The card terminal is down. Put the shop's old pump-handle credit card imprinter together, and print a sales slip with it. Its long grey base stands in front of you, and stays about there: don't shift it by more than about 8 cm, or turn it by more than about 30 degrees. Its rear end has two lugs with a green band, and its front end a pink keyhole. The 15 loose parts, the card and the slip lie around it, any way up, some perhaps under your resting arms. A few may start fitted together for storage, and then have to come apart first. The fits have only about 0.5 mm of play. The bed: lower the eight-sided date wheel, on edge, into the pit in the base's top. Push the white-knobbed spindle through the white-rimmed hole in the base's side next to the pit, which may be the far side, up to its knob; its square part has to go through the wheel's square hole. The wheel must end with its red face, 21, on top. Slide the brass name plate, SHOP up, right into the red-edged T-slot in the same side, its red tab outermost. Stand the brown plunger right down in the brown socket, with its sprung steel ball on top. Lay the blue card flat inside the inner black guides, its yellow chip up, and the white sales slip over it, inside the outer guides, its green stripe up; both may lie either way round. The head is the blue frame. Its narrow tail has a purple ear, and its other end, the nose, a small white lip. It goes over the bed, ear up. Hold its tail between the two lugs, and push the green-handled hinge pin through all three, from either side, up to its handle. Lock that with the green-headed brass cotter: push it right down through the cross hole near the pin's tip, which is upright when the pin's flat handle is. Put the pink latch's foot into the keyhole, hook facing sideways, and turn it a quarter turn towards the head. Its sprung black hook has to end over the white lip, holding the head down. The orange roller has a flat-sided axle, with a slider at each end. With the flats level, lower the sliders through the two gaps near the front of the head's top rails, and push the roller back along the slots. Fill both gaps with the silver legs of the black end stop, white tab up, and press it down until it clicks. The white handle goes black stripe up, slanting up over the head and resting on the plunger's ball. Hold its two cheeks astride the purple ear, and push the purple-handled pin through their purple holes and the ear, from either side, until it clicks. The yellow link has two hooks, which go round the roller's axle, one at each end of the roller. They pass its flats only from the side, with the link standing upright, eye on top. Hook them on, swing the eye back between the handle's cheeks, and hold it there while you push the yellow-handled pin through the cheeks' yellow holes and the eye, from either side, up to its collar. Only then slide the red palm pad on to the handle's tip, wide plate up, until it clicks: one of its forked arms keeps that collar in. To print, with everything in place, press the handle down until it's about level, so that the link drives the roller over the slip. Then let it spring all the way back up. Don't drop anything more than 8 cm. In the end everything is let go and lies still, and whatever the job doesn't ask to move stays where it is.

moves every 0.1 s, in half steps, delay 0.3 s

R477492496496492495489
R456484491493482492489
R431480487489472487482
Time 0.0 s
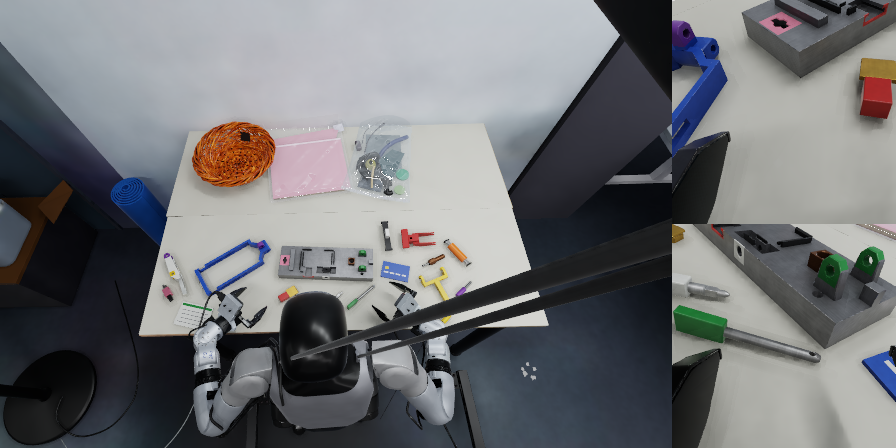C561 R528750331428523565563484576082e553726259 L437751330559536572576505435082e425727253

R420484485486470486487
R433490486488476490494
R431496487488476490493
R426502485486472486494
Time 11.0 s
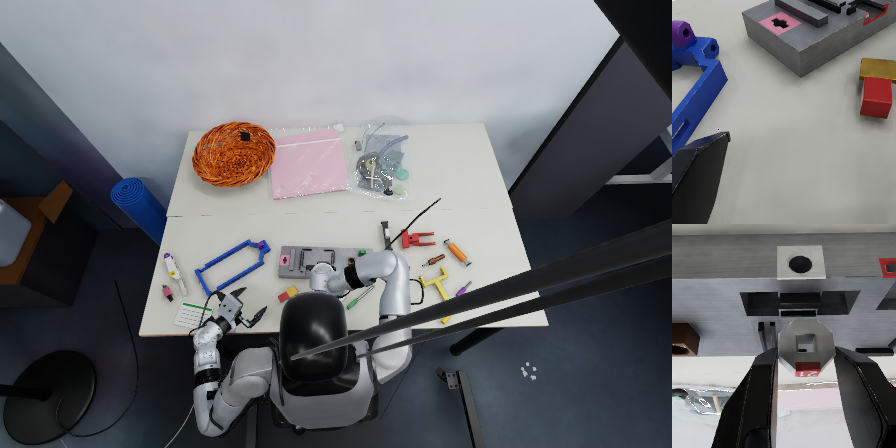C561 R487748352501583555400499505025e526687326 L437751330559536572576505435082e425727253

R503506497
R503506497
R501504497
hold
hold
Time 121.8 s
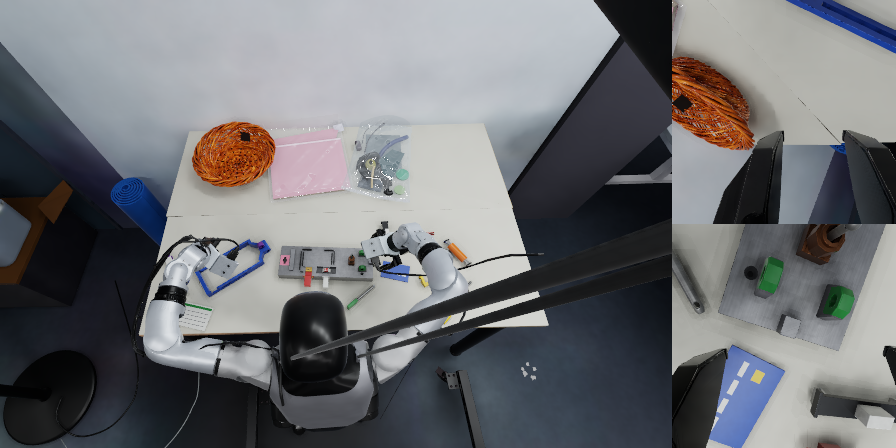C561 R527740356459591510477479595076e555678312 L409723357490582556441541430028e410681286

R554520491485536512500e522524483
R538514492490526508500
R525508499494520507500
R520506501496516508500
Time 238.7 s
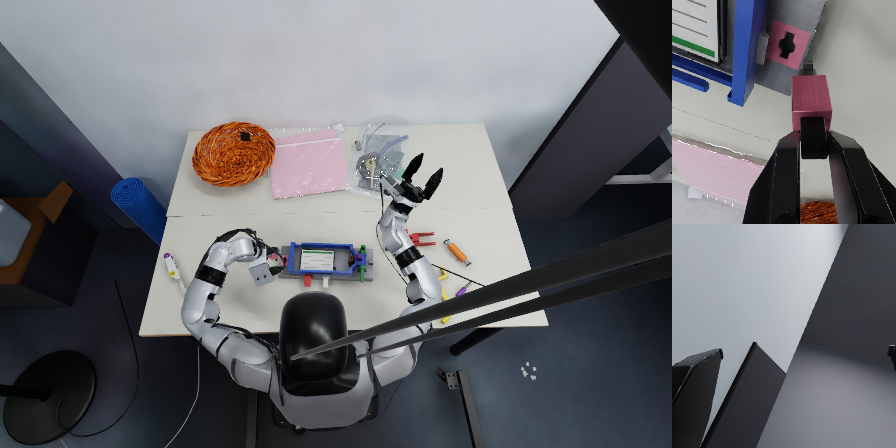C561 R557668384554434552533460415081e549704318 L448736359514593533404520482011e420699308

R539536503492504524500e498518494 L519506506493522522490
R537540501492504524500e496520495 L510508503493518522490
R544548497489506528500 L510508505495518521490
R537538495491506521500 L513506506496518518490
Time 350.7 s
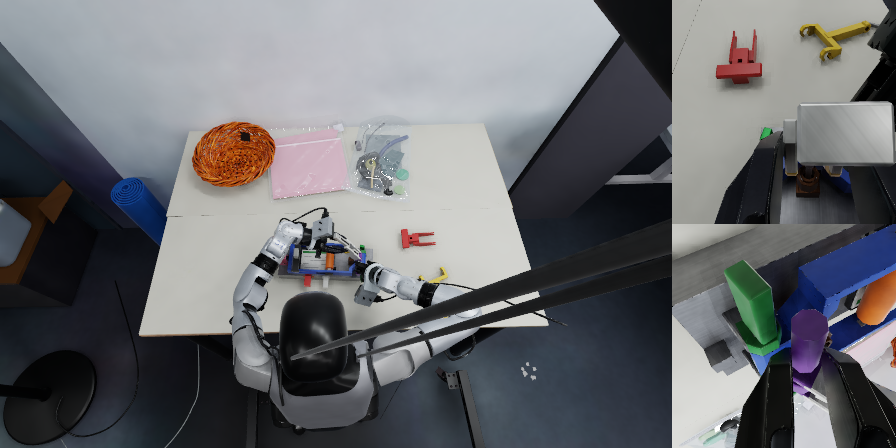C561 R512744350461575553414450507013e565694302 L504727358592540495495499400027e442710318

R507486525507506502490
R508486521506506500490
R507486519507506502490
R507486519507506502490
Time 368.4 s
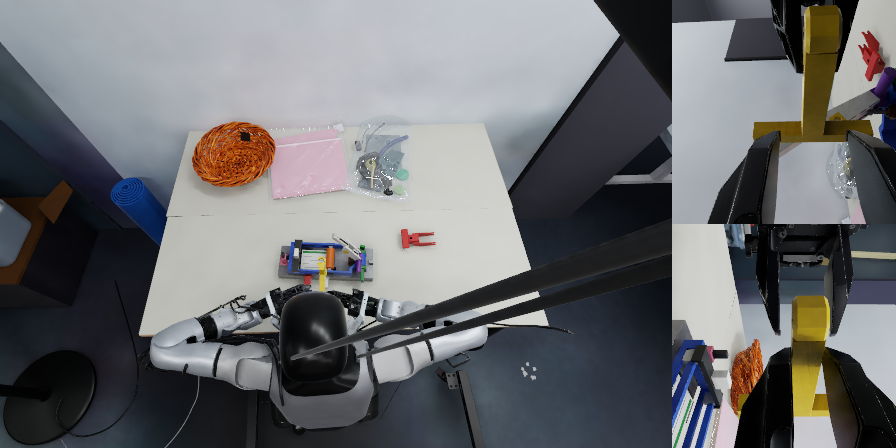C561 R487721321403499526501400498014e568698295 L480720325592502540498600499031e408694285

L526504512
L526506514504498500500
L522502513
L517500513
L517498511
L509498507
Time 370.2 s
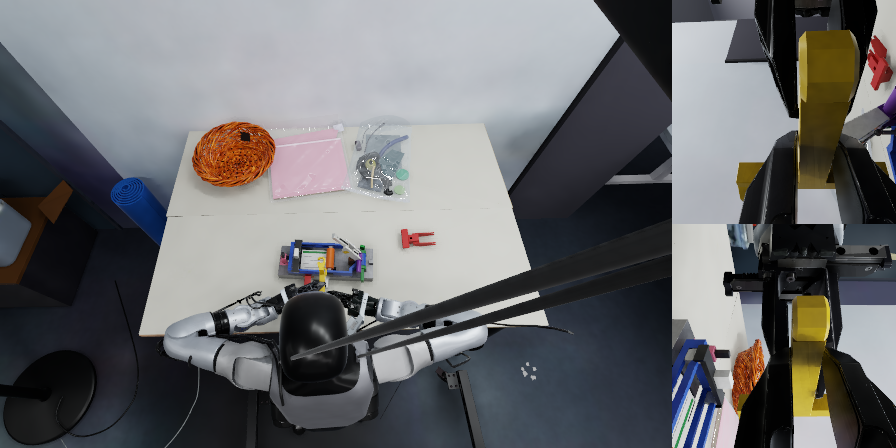C561 R487721321403500526500400498014e568698295 L489722328592500540500600499014e410701291

hold
hold
hold
hold
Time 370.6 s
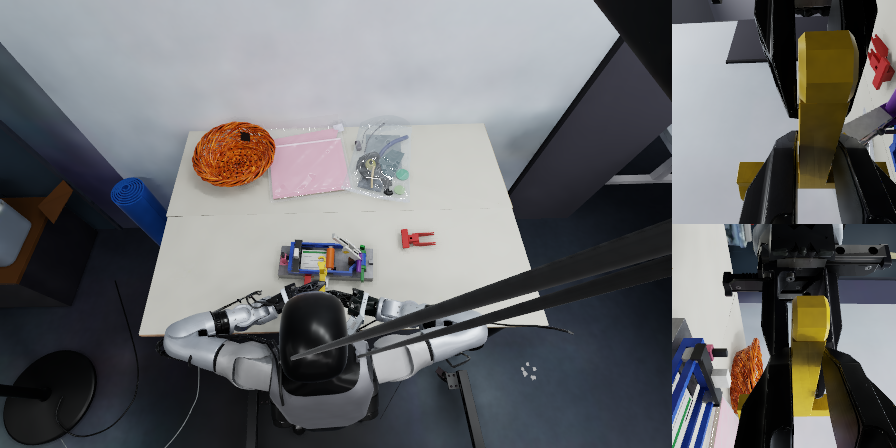C561 R487721321404499526500400497014e568698295 L489721329592500540500600500014e410701291

R499500498498500501514
R499500498497500499514
R499500498499500498510
R503506503 L503498497
R504506505 L503498497
R504504505 L503498497
R503504503 L503498497
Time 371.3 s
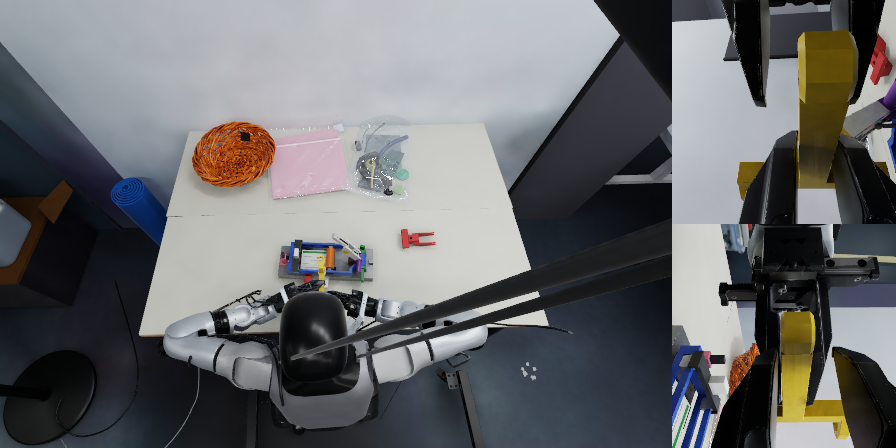C561 R487720320403499525501400498026e568698295 L489722329591501541498600500014e410701291

R501504502
hold
hold
hold
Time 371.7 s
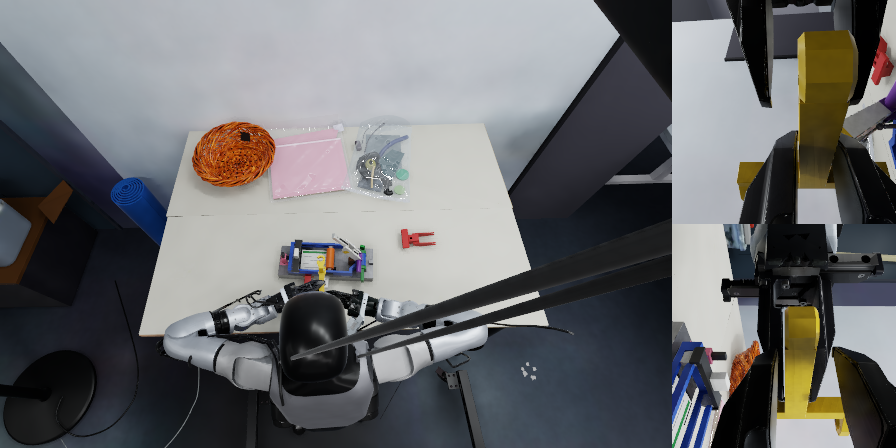C561 R487720320403499525500400498026e568698295 L489722329591501541499600500014e410701291

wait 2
R525500493
R553500487
R554508480499496496500
R540514475500492494500
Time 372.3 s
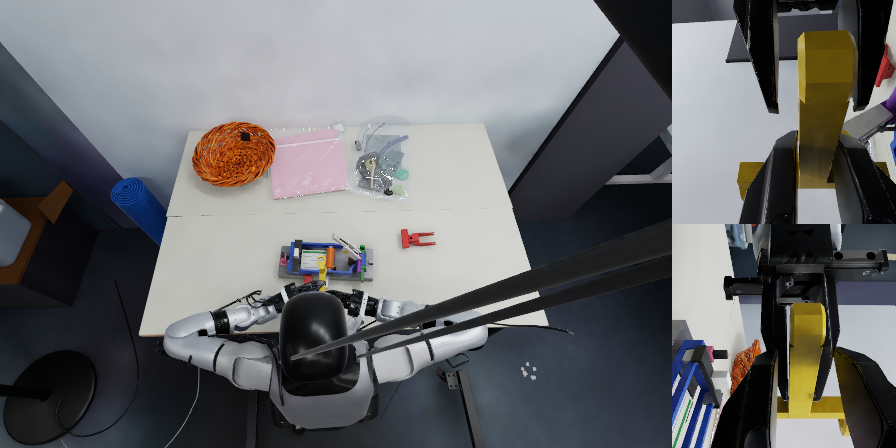C561 R490721320404500527500400498026e569695293 L489721329591501540499600500014e410701291

R510536475499490479500 L498496507489500500490
R488554479500488466500 L499492513479500501490
R483562489502494459507 L498492524466500500490
R494560500506500457507 L495492532460498500490
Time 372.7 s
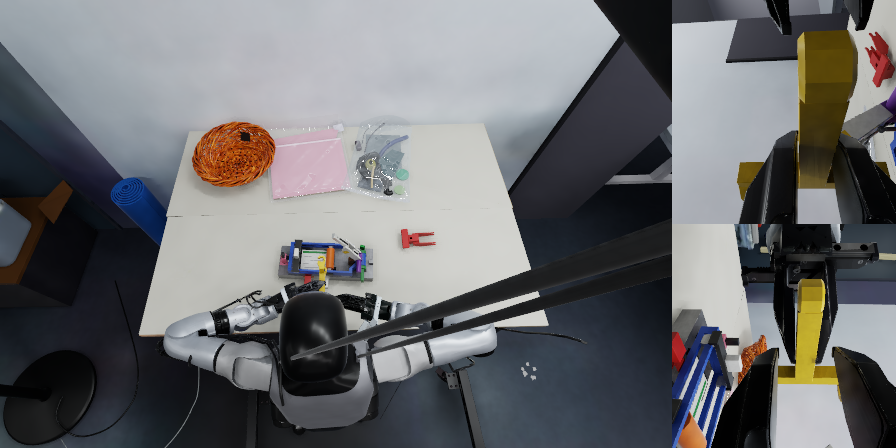C561 R496725317403508523491400499026e570691291 L489721329592502540499600498014e410700292

R511558513506508457500 L494494534455498500490
R522552520506512457500 L494494534453498500490
R535546525506518459500 L494496536453498500490
R546542528504522460500 L496496536454498498490
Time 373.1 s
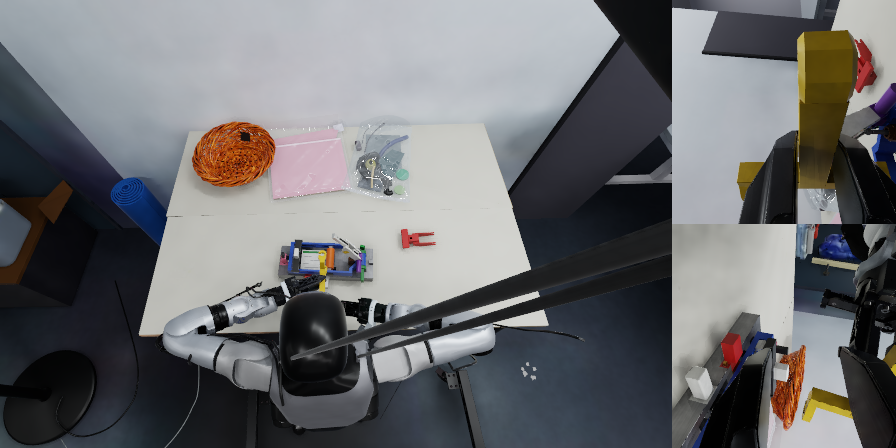C561 R495736317409533524466406497032e570692291 L489720333592512538498597475014e411698294

R555540527503524461500 L495496538454498498490
R560538525501526463500 L495496538454498498490
R568534522501526463500 L493494539456498497490
R573530518499526464500 L493496539456498497490
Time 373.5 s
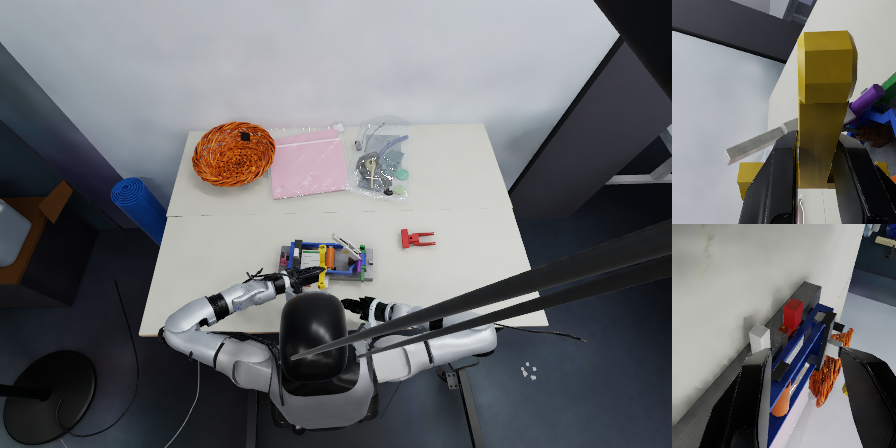C561 R504743322424553536444417502032e570689290 L489721338592523533497586449014e412697297

R578526514498526465500 L493496539456498497490
R580526509496528465500 L493496539456498497490
R553516504498520477500 L493494528471496498490
R554514501496518478500 L493496528471496498490
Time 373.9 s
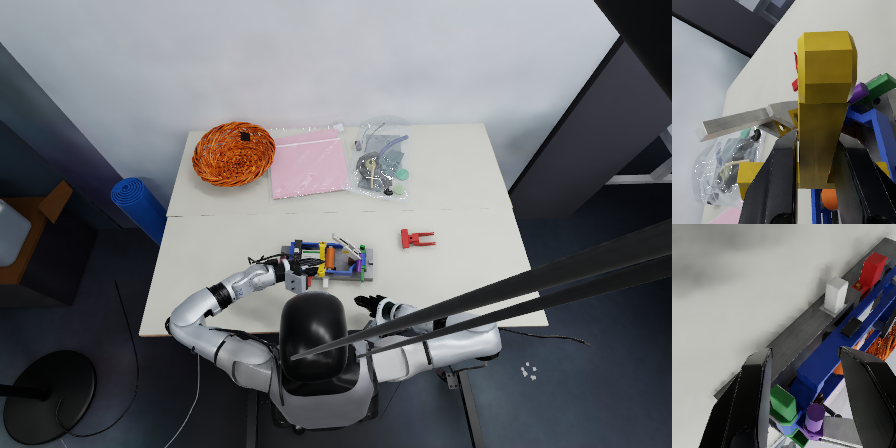C561 R517748325444568547428432513032e570685288 L489722344592531524496569427014e414697301

R566514499495522474500 L494500530468498499490
R554512497496518478500 L494496530474496499490
R557510492494520479500 L492496531474496499490
R569510490493522475500 L493498533468498499490e518512521
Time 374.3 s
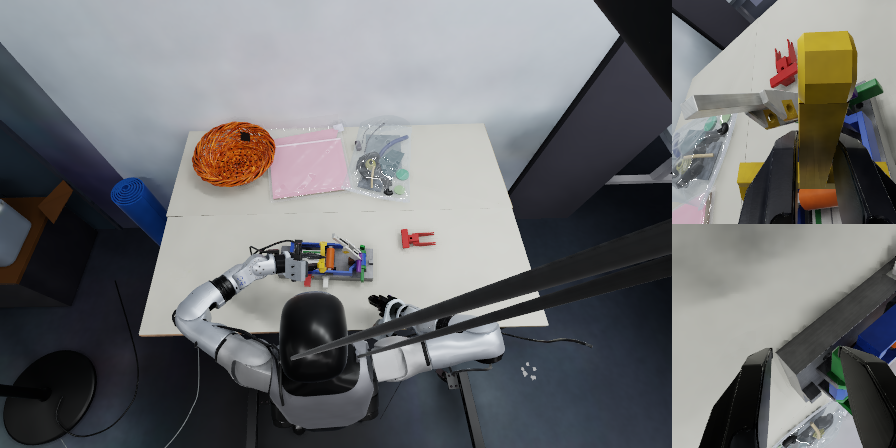C561 R526751326459576551421443522032e569682286 L489723346592535518495555417014e417698304

R560508490494518479500 L494496530473496497490e517512517
R561508486494520479500 L492490535475494496490
R570508483493524475500 L493494533471496496490
R560504484492520477500 L495492532475496496490
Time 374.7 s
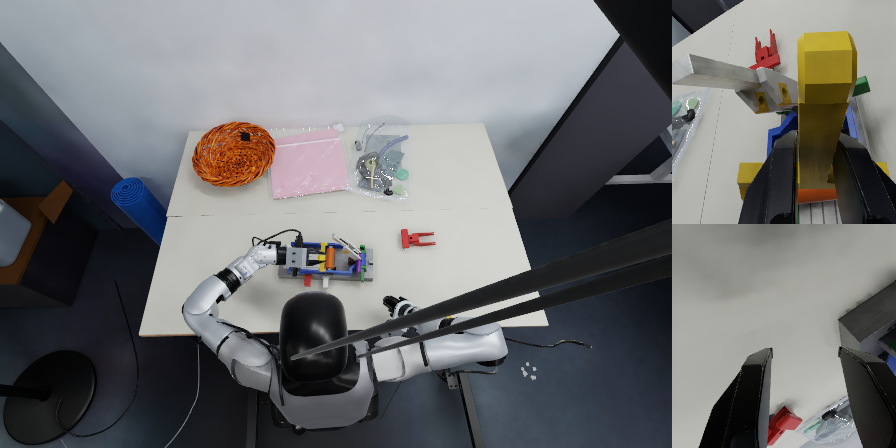C561 R537752325478582553417455534032e568678284 L488725350591539510495537407014e420700308

R563502479492520477500 L491492533475496496490
R573500473491522476500 L493494533471498498490
R562500477492520479500 L494494530475496496490
R562498473492522477500 L491496529478494498490
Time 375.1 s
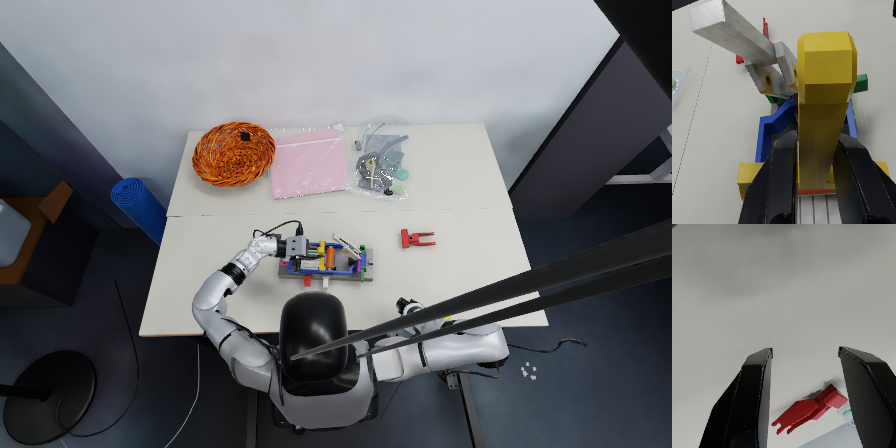C561 R546753323493586551417467544032e567676283 L488727353591540504494522403014e424701311

R567496467489522476500 L493496526480496497490
R563496468490520478500e489478504 L496494525482498498490
R553494470491518482500e489482506 L493498522489496498490
R544490481496514484500 L493502515495496498490
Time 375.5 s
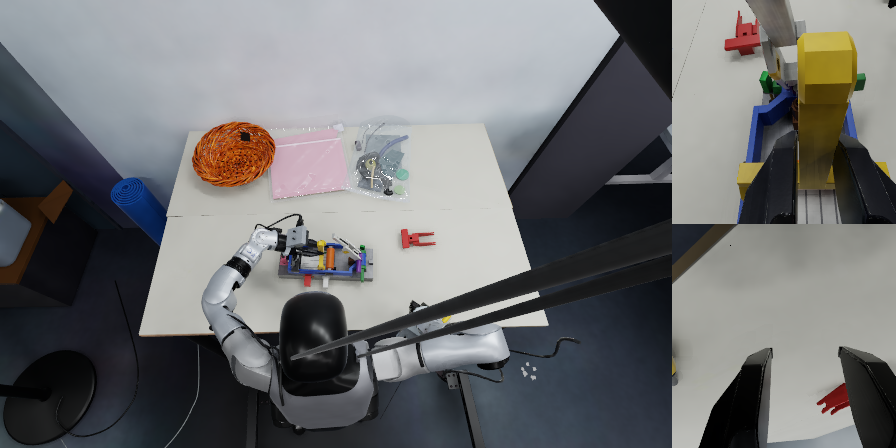C561 R557752319511587547419480556032e566673283 L488729356591540497494506400014e428702315

R539486490499512485500 L496502512
R534494481495512487500 L497502510499498496490
R529496481494510489500 L497498510
R525496482495508491500 L496494508
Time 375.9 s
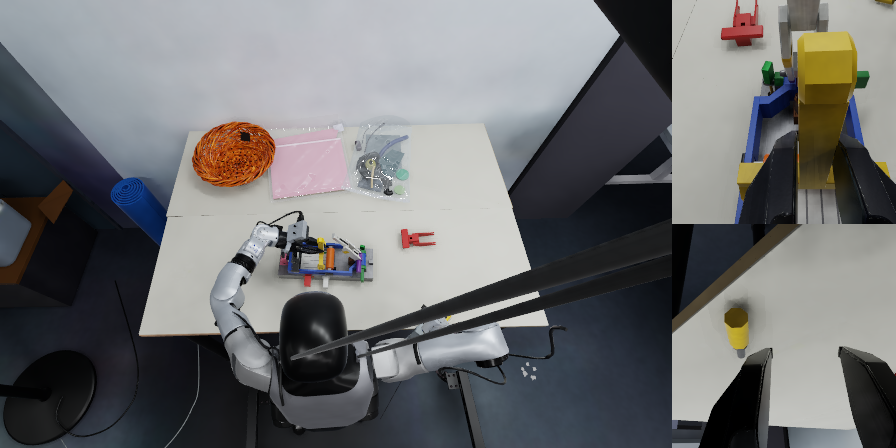C561 R564751315523587543423490563032e564670283 L487731358591540496496500400014e432703316

R525496482497508491500 L496490508
R525498482495508491500 L498490507
R523496483497508491500 L498490507
R523496483495508491500 L498490507
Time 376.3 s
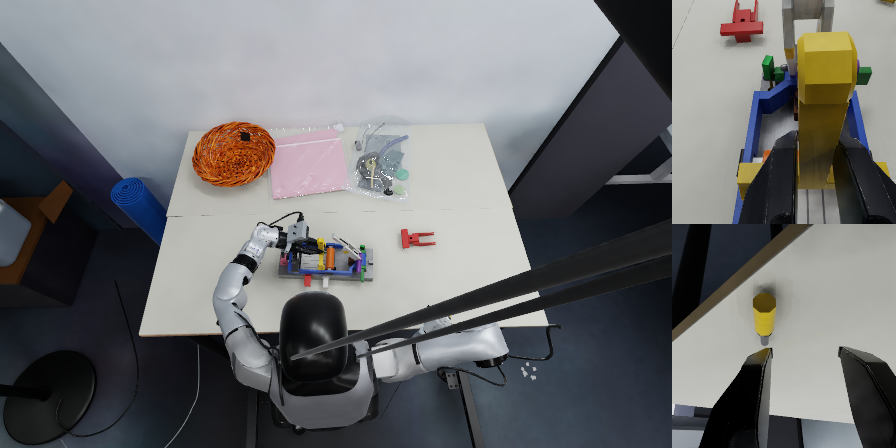C561 R568750313529587540426495567032e564669283 L487732358592540496496499400014e433704317

R520496486495506493500 L500490504
R515498488496504495500 L501490504
R512498491 L501492502
R510498492 L499494503
